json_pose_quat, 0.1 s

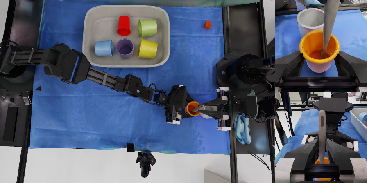R -162 -257 141, 2 100 -1, 100 -2 -1, 11. L -154 -247 40, -19 -89 -41, -98 19 3, 48. Camera -270 -28 896, 21 0 -98, 2 -100 0
{"right": {"position": [-0.162, -0.257, 0.141], "rotation": [0.496, -0.509, -0.495, -0.500], "gripper": 0.011}, "left": {"position": [-0.154, -0.247, 0.040], "rotation": [0.427, 0.539, -0.644, 0.335], "gripper": 0.048}}

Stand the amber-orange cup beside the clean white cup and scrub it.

{"right": {"position": [-0.156, -0.259, 0.135], "rotation": [0.491, -0.504, -0.500, -0.505], "gripper": 0.000}, "left": {"position": [-0.156, -0.247, 0.033], "rotation": [0.424, 0.540, -0.647, 0.332], "gripper": 0.004}}
